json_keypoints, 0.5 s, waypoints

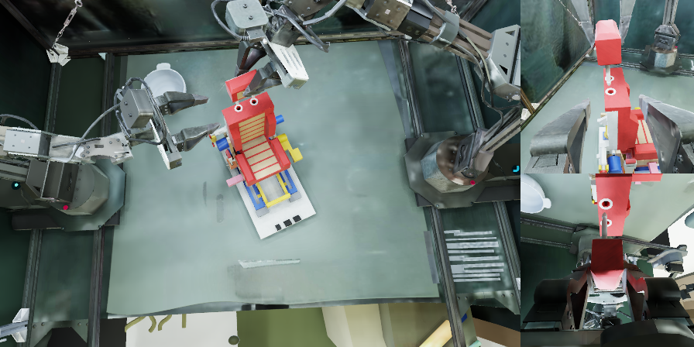R 101 36 335, -28 64 -71, -93 -37 3, 28. L 71 105 292, 37 -91 -19, -93 -38 -1, 51. Camera -204 20 861, 26 -1 -97, -6 -100 -1
{"right": {"points": [134.1, -41.3, 420.4, 123.0, 44.8, 334.2, 78.8, 27.3, 335.5]}, "left": {"points": [26.2, 214.5, 314.6, 38.0, 92.1, 291.5, 103.8, 118.8, 292.1]}}

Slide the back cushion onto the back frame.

{"right": {"points": [132.5, -41.0, 411.5, 108.6, 39.5, 325.2, 90.0, 32.3, 326.0]}, "left": {"points": [26.2, 208.2, 305.2, 38.4, 86.6, 277.2, 105.3, 114.4, 279.7]}}
